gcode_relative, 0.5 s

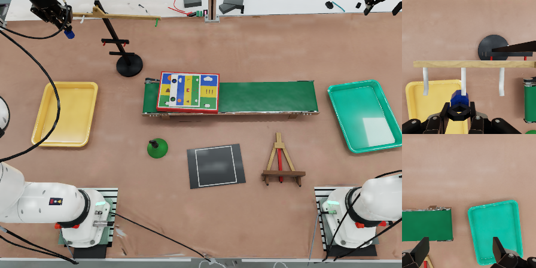R 587 -542 409, -4 0 -100, -4 -100 0, 88. L 619 547 358, 0 1 -100, -9 -100 -1, 31. Camera -39 29 1042, 32 3 -95, -1 -100 -3

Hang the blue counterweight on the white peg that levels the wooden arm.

T2 G91 G1 X0.6 Y0.1 Z-0.6 A0.0 B-0.1 C0.0 S0.0
